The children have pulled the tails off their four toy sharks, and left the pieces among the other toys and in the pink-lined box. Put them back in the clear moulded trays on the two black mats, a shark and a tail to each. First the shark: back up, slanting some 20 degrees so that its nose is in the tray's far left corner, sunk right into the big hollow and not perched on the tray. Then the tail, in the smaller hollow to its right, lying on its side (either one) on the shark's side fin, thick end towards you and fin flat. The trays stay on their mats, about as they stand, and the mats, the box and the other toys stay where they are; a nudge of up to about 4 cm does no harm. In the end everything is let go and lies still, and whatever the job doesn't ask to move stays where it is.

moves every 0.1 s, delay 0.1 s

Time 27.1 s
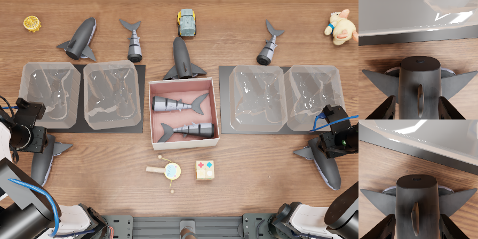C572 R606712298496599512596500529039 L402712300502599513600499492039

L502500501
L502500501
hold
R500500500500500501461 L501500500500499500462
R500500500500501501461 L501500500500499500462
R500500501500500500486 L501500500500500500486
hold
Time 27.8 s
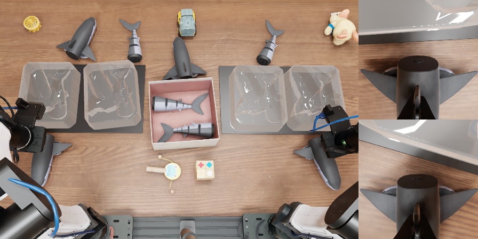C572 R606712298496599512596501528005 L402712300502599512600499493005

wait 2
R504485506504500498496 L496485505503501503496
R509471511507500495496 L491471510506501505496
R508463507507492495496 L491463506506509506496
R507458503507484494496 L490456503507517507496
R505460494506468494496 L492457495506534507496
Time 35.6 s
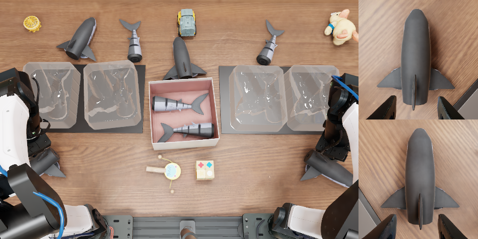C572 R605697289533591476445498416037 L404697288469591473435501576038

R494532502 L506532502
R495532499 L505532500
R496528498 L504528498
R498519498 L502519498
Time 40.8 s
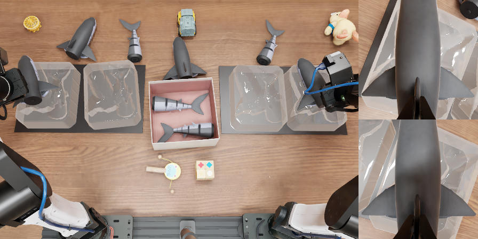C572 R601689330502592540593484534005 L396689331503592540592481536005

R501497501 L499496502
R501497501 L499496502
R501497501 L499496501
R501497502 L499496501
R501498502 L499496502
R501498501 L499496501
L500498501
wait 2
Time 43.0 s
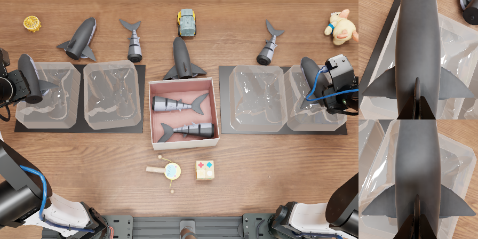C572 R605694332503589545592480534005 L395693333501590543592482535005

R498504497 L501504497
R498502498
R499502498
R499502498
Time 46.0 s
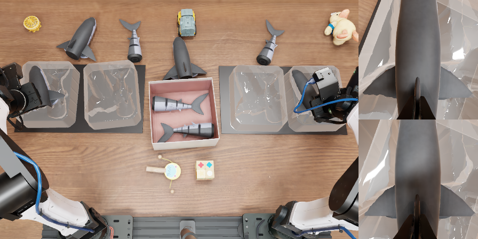C572 R604710331501590543592482534005 L396709332502590543592481535005

hold
hold
hold
hold
L499498500
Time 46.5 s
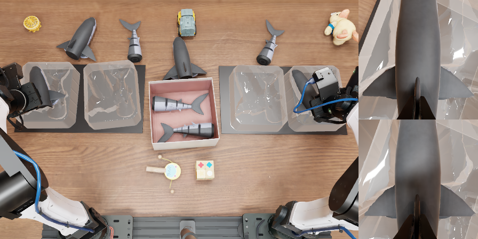C572 R604710331501590544592482534005 L396709332503590543592481535005

hold
R501500499500500500524 L499499500500499501524
R500500499500500500524 L499499500500499501524
R500500500500500500516 L499499500500499501516
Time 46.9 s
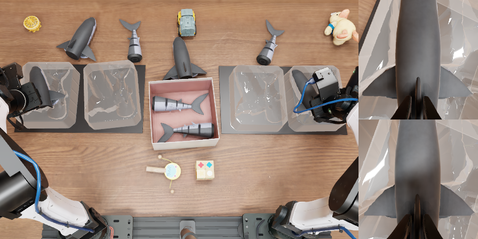C572 R604710331502590543592482534019 L396709332503590543592481535020

hold
hold
hold
R503481506504500498500 L496484506504500503500
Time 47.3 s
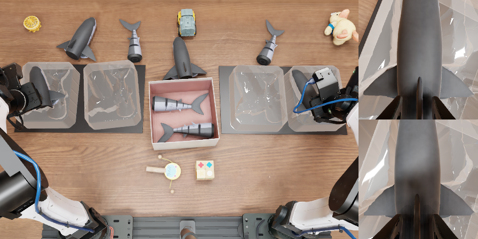C572 R604710331502590543592482534027 L395709332502591542591481536028

R506462513508500496500 L492469512507500505500
R500451514508500497500 L493463511507501505500
R494441516508500497500 L497462506506501504500
R474449517505501499500 L503469506502503502500
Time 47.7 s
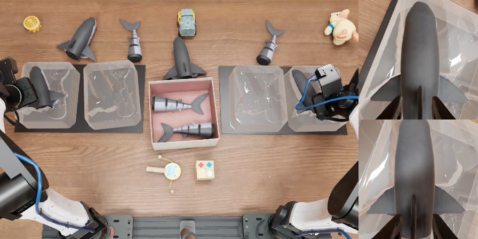C572 R603704332502589545592481534027 L393704335499589545592483535028

R460459520503503501500 L506476510500506501500
R441478524500506503500 L511478520500510503500
R431491527497509505500 L514482526500513504500
R424495527495511505505 L520490536498519505505
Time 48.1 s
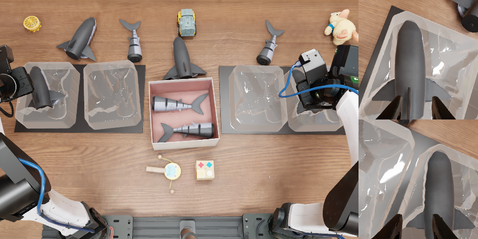C572 R590696336500590544591482537027 L395695338500589546593483532028

R425498528495513506505 L523495543498524507505
R426496528496514505500 L525497549499527509505
R426493529497514505500 L526498550499529509500
R425493529497514506500 L524498548500528509500
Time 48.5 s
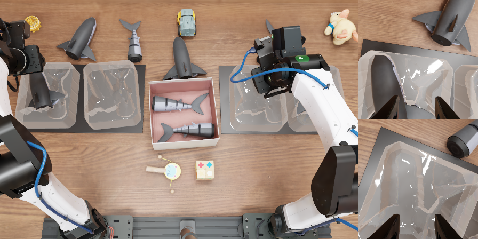C572 R557696345496593536593490535032 L403690355506589545599489508034

R424494529497514506500 L522499546501527509500
R426495528497513506505 L521503542501525509500
R428495528497512505505 L521507541501524508500
R432495526497511505500 L517512533501520506500
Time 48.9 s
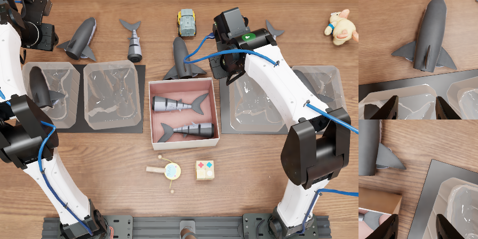C572 R529695352494595530596497529035 L411688371510589544598497482034

R433495526498510505500 L513515525501516505500
R451503518497509503500 L509522511498511502500
R468511511497508502500 L508528502495508500500
R487510506498506500500 L506524498495505500500
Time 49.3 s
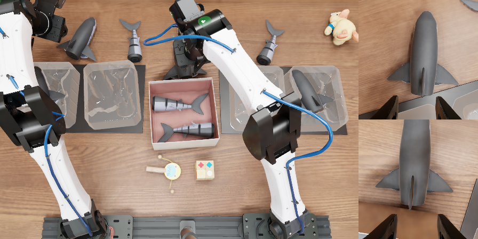C572 R508696357493597525597501523036 L415692379512589543595502469034

R497504505499504500500 L505517498496504499500
R500498504 L504510498498503500500
R500497504 L504509498498503500500
R500499504 L503509498498503500500
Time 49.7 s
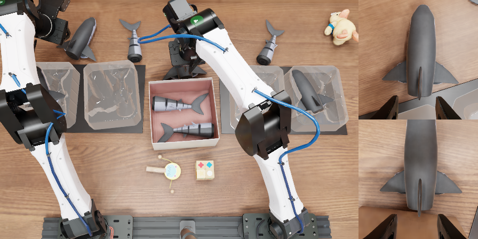C572 R506698358494597524598502519036 L415695379513590541595501468034

R500500503 L503509498498503500500
R501500502 L502509498498502499500
R501501501 L502509498
L502507498
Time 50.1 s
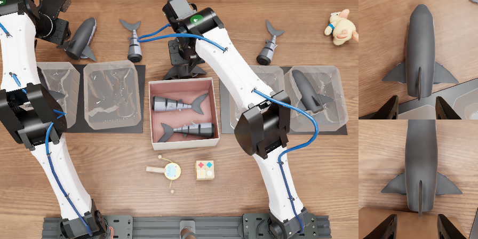C572 R506698358494597524598502519036 L416695379513591540594502466034

L502505498
L502503499
L502503498
L502502499
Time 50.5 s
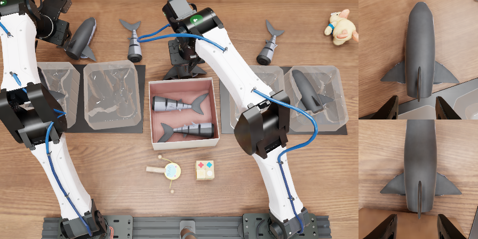C572 R506698359494597524598501519036 L416696379513591540594501466034

L501501499
hold
hold
hold
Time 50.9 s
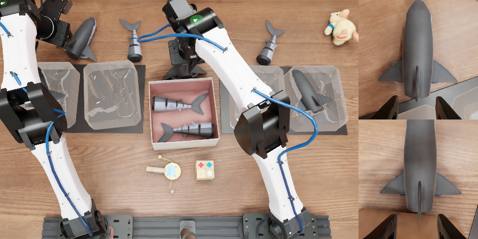C572 R506698359494597524598501519036 L416697378514591539594500465034

hold
R500498501502501500500 L499498505502500501500
R500497502503501501500 L498496510503500502500
R499506502503502500500 L499515508500500501500
R500514499502502499500 L500532505497500500500
R501517498 L500529503499500501500
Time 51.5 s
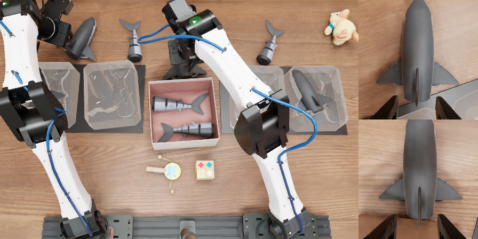C572 R505700360495596526599501517036 L416700380515591538594499465034

R500517496 L500522501
R500517495500500499500 L500517500
R501519494499499499500 L499517501500500501500
R500511495 L499514498
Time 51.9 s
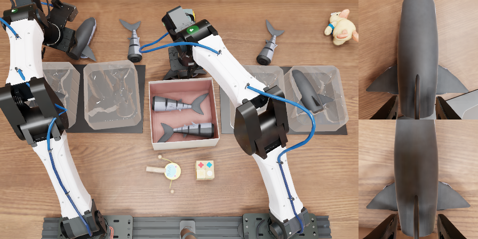C572 R506709360496597526599500516036 L416709380515592537594498465034

R500506494 L499505501
R499500496 L499502502
R499499496 L498501502
R499499496 L499501502
R499500496 L498501502
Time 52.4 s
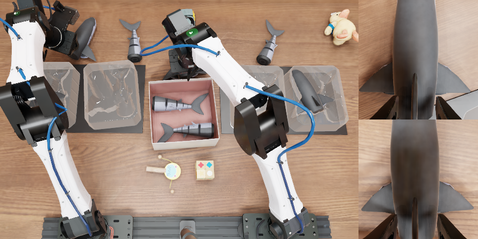C572 R506712360497597525599499516036 L417711379516592536594498465034

R499497497 L499502501
R499495499 L499502500
R499493500 L499502499
R499492501
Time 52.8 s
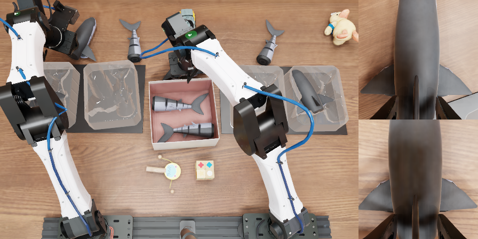C572 R506713359497597524599499516036 L416711380515592536594498465034

R499492501
R499492501
R499493501
R500496500
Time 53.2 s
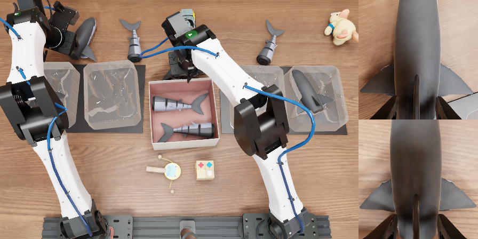C572 R506712359497597525599499516036 L416712380515592536594499465034

hold
hold
hold
R500501500499500500464 L500498501500500500466
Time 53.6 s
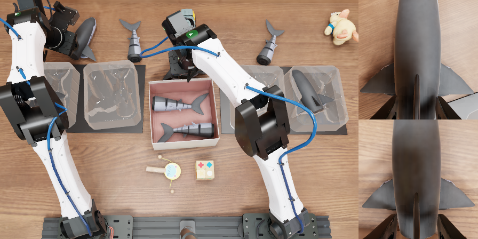C572 R506711359497597525599499516036 L416712380515592536594499465034

R500501500499500500464 L500498501500500500466
R500501500500500500487 L500498501500500500489
hold
hold
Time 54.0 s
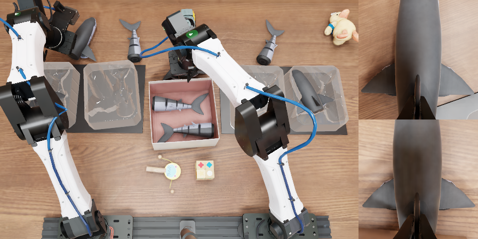C572 R506711359497597525599499516005 L416712380514592536594499465005

hold
R497488504502500501496 L499488505502500500496
R495475508504500503496 L498477509505500501496
R495448508508500505496 L498452509509500502496
R494424509512500507496 L498428508513499503496
R506416499511499505496 L505424495511495501496
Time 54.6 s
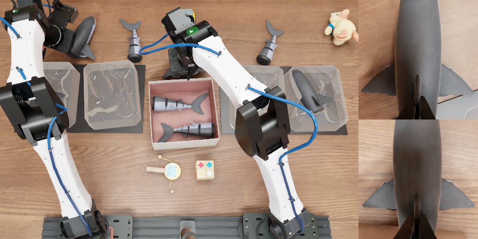C572 R506706359496597526599499516005 L416709380514592535594499465005

R515413493511498505496 L511420482511490500496
R535430483509496501496 L522422464509479497496
R551449476506495497496 L529432453506470494496
R570471469501495491496 L534447442503463490496
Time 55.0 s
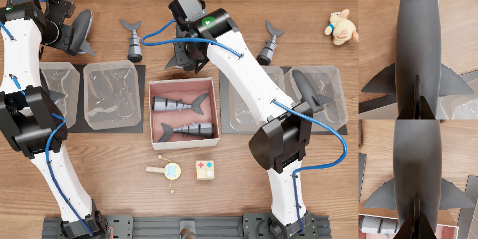C572 R511683353492594533598501520005 L421694372511591540597500474005

R578484468499494488496 L534458438502458488496
R582495465499493487496 L532469435502456487496
R583501462499492487496 L531476437504456488496
R576510466501492489496 L527486443505461490496
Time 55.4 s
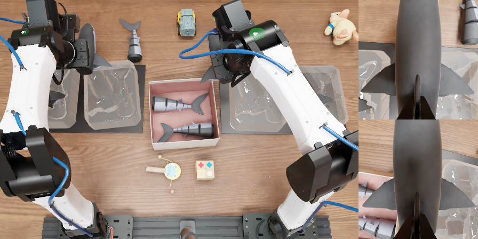C572 R536678340500595530596492525005 L435686350505592539599491509005

R568518471501492490496 L524494448505465491496
R550526479498493492496 L514504462503472494496
R536531486495494493496 L508511474500478496496
R519521495496496496496 L500506488501485498496
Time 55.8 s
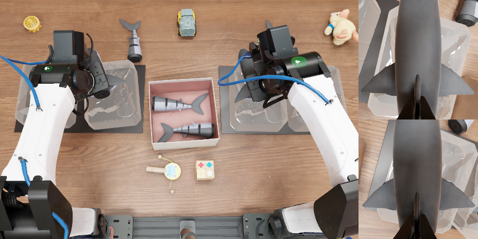C572 R556684330507595530594484531005 L445688334501592539592484535005

R510510498498498498496 L496498495503490499496
R505502502 L495491500505493500496
R505501502 L495490500505495501496
R505501502 L495490500505496501496
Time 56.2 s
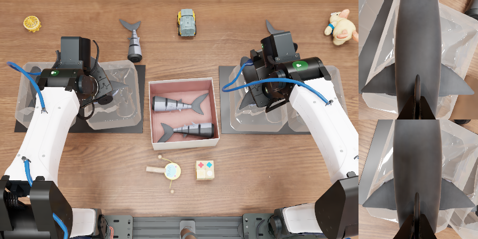C572 R559688329508596528592482535005 L446691332500593536589483543005

R505501502 L496490500505496501496
R504501502 L497491499505497501496
R503501501 L498493499503498501496
L499497499
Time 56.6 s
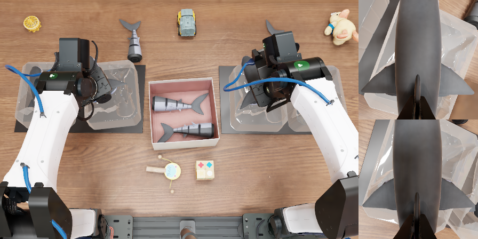C572 R560688329508596528592482534005 L445689332498592539588483545005

hold
hold
hold
R499506500 L501506500
R497511500500501499496 L501512500500500499496
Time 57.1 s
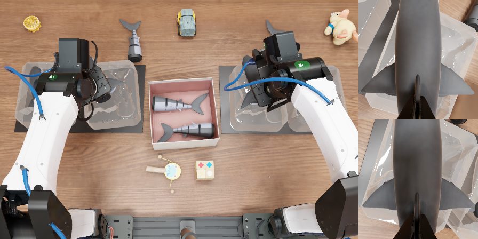C572 R560688330508596528593482534005 L445688332497591540587483545005

R496516499 L502518500
R495519499499502498496 L502520500499500498496
R496514499 L502514500
R495509499 L502509500
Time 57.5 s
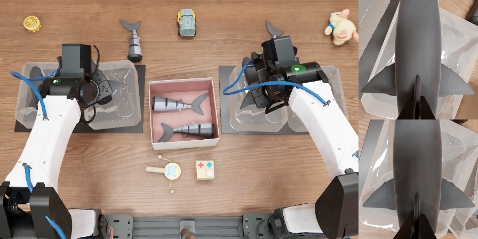C572 R560692330509595529593481533005 L445692332497591541587482545005

R496506500 L502506501
R495506500 L502506501
R495506500 L502506501
R495506500 L502506500
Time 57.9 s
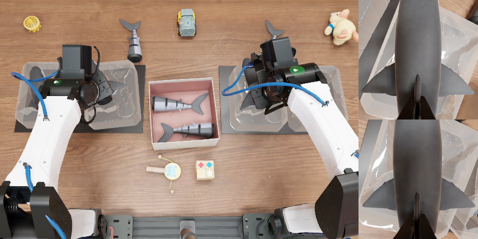C572 R560693330510595529593481532005 L445693332497591541587482546005

R496506500 L502506500
R498504500 L501505500
L500502500
hold
